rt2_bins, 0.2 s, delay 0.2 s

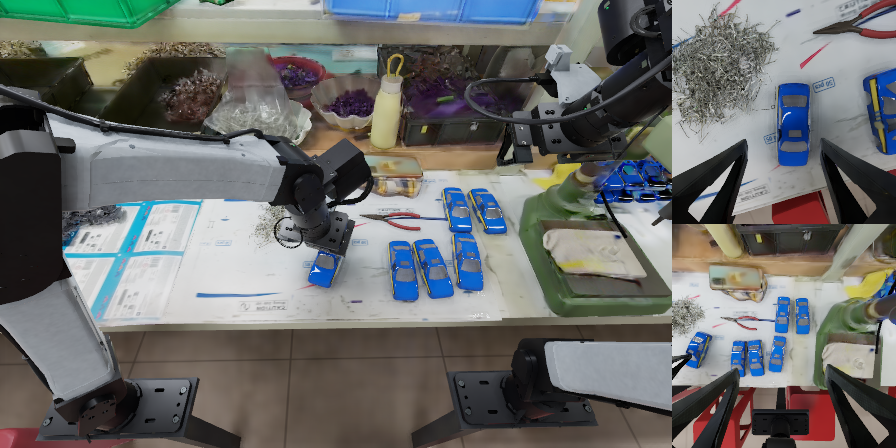R 269 -314 264, 45 2 -89, 5 -100 0, 93. L 261 6 72, 31 -10 -95, -32 -95 -1, 77. Camera -92 -7 552, 63 -3 -77, -2 -100 2

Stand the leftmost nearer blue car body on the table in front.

0 128 128 128 128 128 128 16 128 128 128 128 128 128 54
